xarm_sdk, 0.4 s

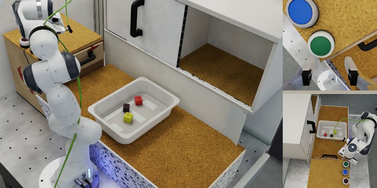R 178 449 284, 1 1 -100, 85 -53 0, 57. Camera -620 -923 1254, 58 50 -64, 69 -72 5
arm.set_servo_cartesian([177.6, 448.8, 284.4, -179.9, -0.8, 58.3])
arm.set_gripper_position(606)

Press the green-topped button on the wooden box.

arm.set_servo_cartesian([173.5, 462.9, 284.9, -180.2, -0.1, 58.2])
arm.set_gripper_position(614)
